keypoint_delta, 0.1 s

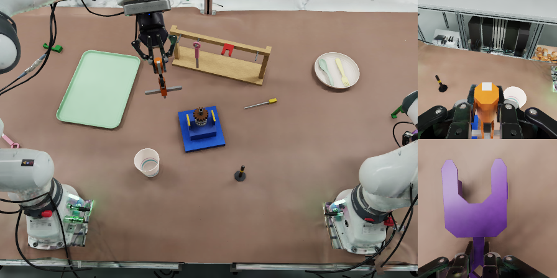R 793 1069 470, 1 100 2, 73 1 -69, 14. L -133 712 577, 19 50 -85, -98 0 -21, 22. Camera 1100, 2 90 44, 100 -2 0

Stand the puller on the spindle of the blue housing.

R504501504510501489489501508 L500500500521500505478500496
